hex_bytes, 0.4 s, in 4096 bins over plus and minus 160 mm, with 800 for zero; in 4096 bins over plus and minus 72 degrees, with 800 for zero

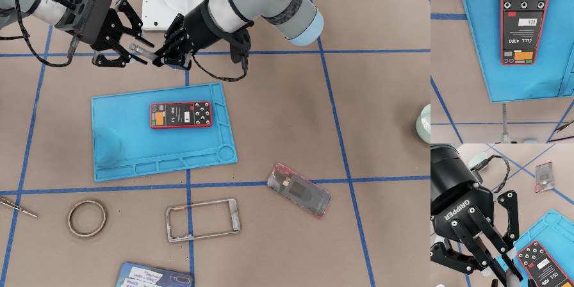R -118 585 469, 70 71 4, -38 43 -82, 35. L -89 606 469, -70 71 -4, 5 0 -100, 14. Camera 805, 5 91 41, 100 -5 0

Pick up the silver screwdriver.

7FF7FE8007FF7FE51AFFF806801800800800800FFF
